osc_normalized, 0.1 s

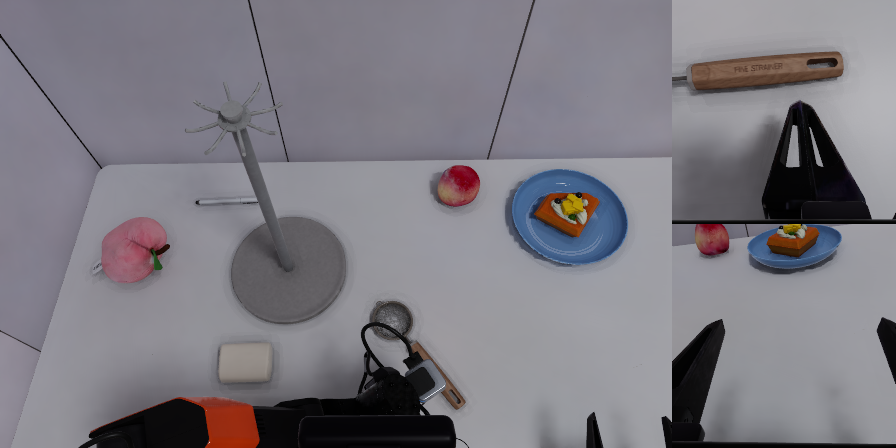R 126 -335 105, 100 -4 -6, -4 -99 -11, 93. L 171 -71 49, 37 -59 -71, -85 -52 -1, 0. Camera -4 -5 883, 49 8 -87, 2 -100 -8

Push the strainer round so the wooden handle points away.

[0.000, 0.000, 0.000, 0.000, 0.000, 0.000, -1.00, -0.002, -0.003, -0.019, 0.000, 0.000, 0.000, 1.00]
